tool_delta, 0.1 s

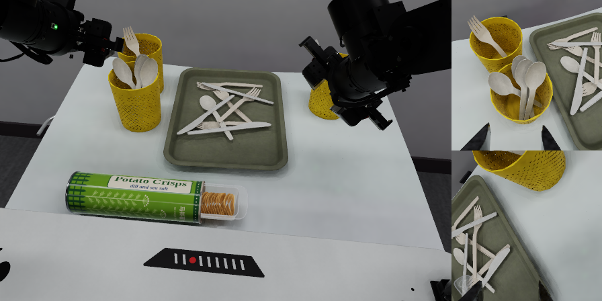R 174 365 465, -7 78 62, 69 49 -53, 39. L -183 301 490, 29 65 70, 93 0 -38, 35. Camera 507, 2 73 68, 100 -3 0

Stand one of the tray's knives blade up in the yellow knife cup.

R492491510493493508499 L495499469500493500501
